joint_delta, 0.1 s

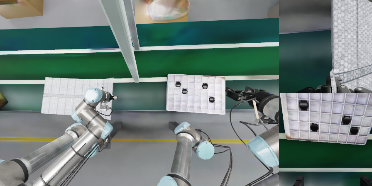R joints 45 -127 110 -94 -70 -41, 375 -442 428, 49 1 -87, -1 100 1, 88. L joints 49 -104 130 -116 -90 -37, 352 257 145, 1 0 -100, 6 100 0, 9. Camera 306 2 985, 9 5 -99, -1 -100 -5

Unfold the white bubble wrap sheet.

L471606569326500471492
